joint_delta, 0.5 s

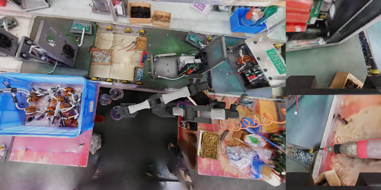R joints -92 88 59 -29 -32 6, 79 -537 106, 51 -48 -71, -85 -16 -50, 25. L joints -72 144 140 -43 -19 -59, 210 -398 112, 50 -51 -70, -23 -85 46, 27. Camera 40 84 898, 12 -4 -99, 0 -100 4

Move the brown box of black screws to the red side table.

R568468515434605228501 L506451474498531501512
